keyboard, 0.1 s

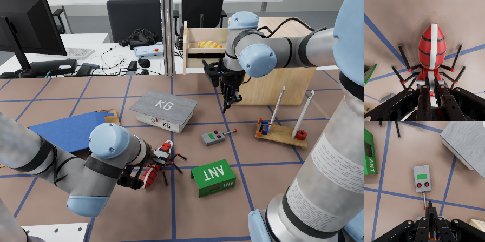R 166 476 645, 0 99 12, -29 -11 95, 8. L -98 580 465, 19 85 50, -94 0 35, 11. Camera 644, 0 65 76, 100 1 0

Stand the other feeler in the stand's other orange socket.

R> d23 f3 w11 k1 e6 l1 x8 L> x11
